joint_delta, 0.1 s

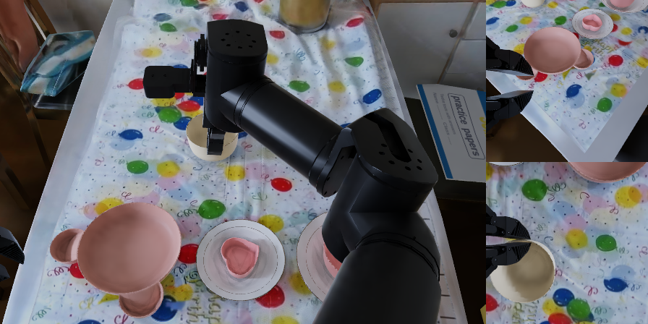R joints -73 -29 74 -74 11 39 82, 580 -150 62, 5 12 -99, 100 5 6, 4. L joints -26 66 -31 -151 -16 19 -82, 295 120 145, 15 -37 -92, -62 69 -38, 23. Camera 16 -203 699, 64 0 -77, 0 -100 0

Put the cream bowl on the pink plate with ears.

R480490498469501521525496 L500500500500500500500501
